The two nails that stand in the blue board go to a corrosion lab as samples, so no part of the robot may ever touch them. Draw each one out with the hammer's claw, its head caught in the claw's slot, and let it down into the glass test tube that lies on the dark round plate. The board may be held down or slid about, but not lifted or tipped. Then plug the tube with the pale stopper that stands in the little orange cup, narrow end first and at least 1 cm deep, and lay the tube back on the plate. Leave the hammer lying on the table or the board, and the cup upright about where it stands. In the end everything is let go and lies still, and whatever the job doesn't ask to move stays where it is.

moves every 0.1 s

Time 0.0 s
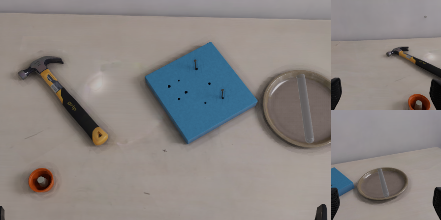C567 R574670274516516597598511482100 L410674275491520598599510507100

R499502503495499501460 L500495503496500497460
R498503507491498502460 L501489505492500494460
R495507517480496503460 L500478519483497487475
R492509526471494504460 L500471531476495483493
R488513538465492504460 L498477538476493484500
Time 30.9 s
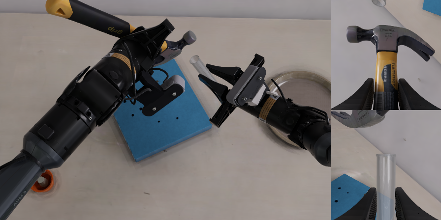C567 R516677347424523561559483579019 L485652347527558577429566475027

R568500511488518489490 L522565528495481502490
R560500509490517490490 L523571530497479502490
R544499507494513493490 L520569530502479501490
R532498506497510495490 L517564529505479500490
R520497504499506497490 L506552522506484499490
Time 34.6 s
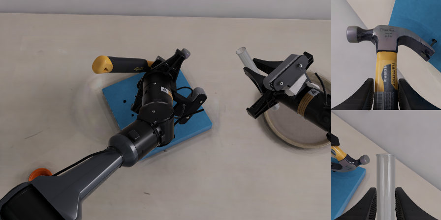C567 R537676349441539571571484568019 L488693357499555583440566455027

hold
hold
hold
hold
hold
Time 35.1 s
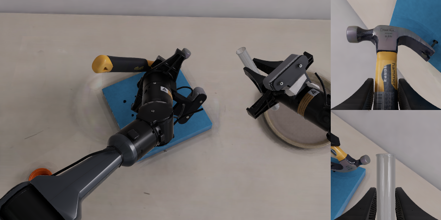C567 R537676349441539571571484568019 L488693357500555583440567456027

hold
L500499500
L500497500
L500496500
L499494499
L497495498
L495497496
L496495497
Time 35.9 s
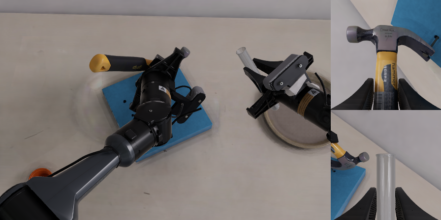C567 R537676349441539571571484568019 L487691356500555584440567456027

L499492499
L501484500
L501478500
L499468497499501500490
L494461493498501501490
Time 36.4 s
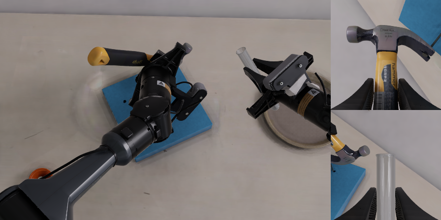C567 R537676349441539571571484568019 L488684356502555583439567457027

R491500498501498501490 L490454488496504502490
R483499497502496502490 L488449484495506501490
R464498494504491505490 L488447482496508501490
R447498490506487507490 L489447481496510500490
R436500487507484509490 L490448480498512500490
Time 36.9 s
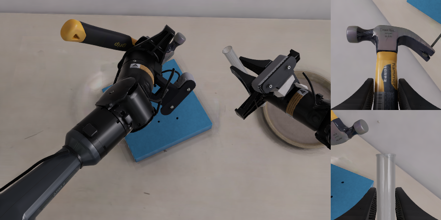C567 R527674349434531568566483573019 L482662350508559580435564459027

R434502486508484509490 L491449480498514499490
R435502487508485509490 L492448480500515499490
R436500487509486509490 L493449480501515499490
R436498488510487510490 L495451482503515499490
R436496489512488510490 L497452483504515498490
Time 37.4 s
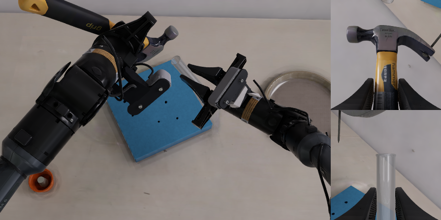C567 R501674344419515557554480582019 L476641343523559577429564472027

R439496489512489510490 L499462488504513498490
R442496490512490510490 L502472492504510498490
R455497492510493508490 L505484496503506498490
R467498493508495506490 L507492499501504498490
R482499496504497504490 L507495500501502497490
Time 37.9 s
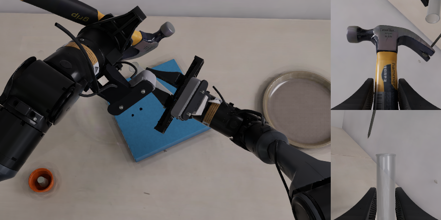C567 R483673342413499549548473584019 L474633340529557577426565480027

R490500497502498502490 L507495501501502497490
R494501498 L507495501501502497490
R495501498 L508496501501502497490
R495501498 L506496501501502498490
R495502497 L505497502
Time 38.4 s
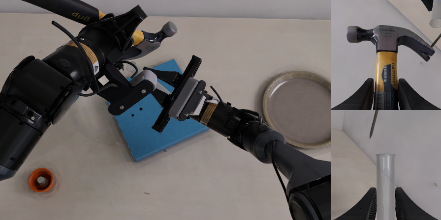C567 R482673342413498549548472584019 L475632340531557576427566481027

R496502497 L504498502
R497501498 L503500502
L502502502
L501502502
hold
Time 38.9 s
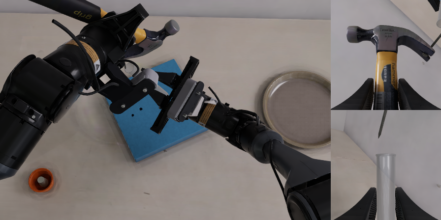C567 R481673341412497548547473584019 L476632340532556576427566482027

hold
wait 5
L501502503
L503503507
L504507508
L504511507
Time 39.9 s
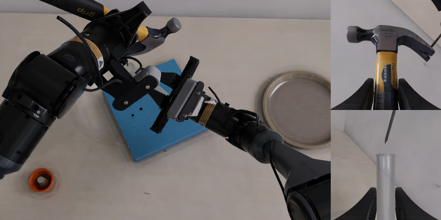C567 R481673341412497548547473584019 L477633342532556576428566482027

L504515505
L504519503
L503525501
L502529500
L502528500
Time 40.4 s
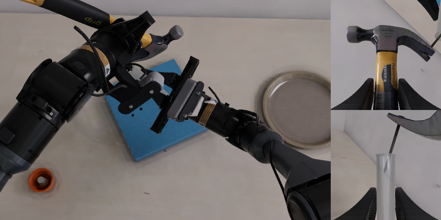C567 R481673341412497548547473584019 L478642343532557576428566481027

L502522499
L502515498
L505507499
L508501499
L510499499
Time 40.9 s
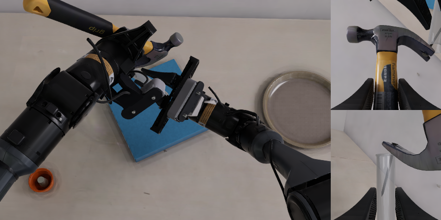C567 R481673341412497548547473584019 L478647344532557576428566481027

L509499499
L509500499
L509500499
L509500499
L506501498
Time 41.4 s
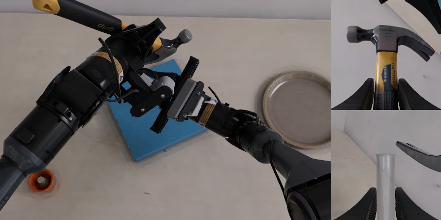C567 R481673341412497548547473584019 L482645345533555577429568483027

L502503498
L500504498
L500504497
L500503497
L499503497
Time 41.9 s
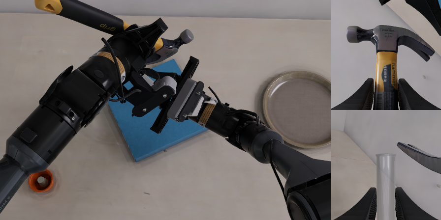C567 R481673341412497548547473584019 L483646345533555577428567482027

L500503498
L500502499
hold
hold
hold
R504508500
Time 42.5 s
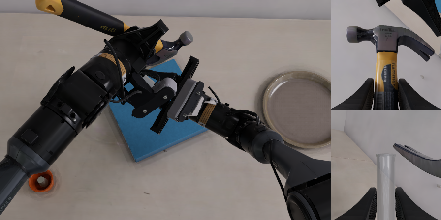C567 R481673341412497548547473584019 L482646344532556576428566481027

R508515500
R518520499499507496490
R527522498497514492490
R538516497495524485490
R544506498494531480490
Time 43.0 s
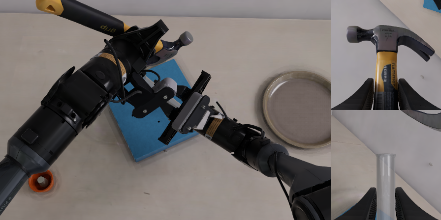C567 R487681339418506557553471580019 L482646344532556576428566481027

R550502496491534477490 L501503500499498497490
R552503493488533477490 L503506501498497494490
R558507490480530480490 L506516504495493487490
R562510487474528483490 L509525506492490481490
R562510484467523492490 L512535508488485475490
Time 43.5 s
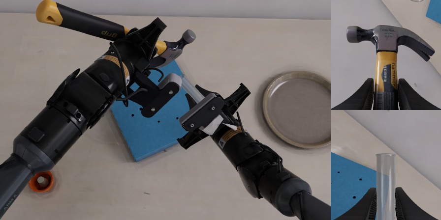C567 R510681336459543580575466557019 L484651345533556576440574470027

R560511481463519500490 L514540508486483471490
R550509484468516506490 L514542507485481469490
R534504489479510509490 L510528504490487478490
R529502489482507512490 L510526503490487478490
R521499491487504512490 L510528503489485475490
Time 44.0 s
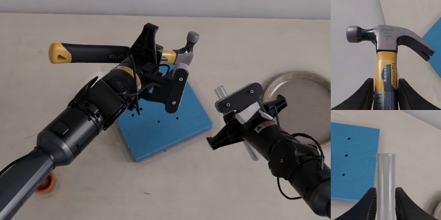C567 R527685330469568566586491550019 L489666347534559573477581445027

R516496493490503512490 L512534503486482470490
R508496495495501507490 L511541502484480469490
R503495496497499504490 L510543500483480469490
R500495497 L509542499482479469490
R500495497 L509539498482479470490
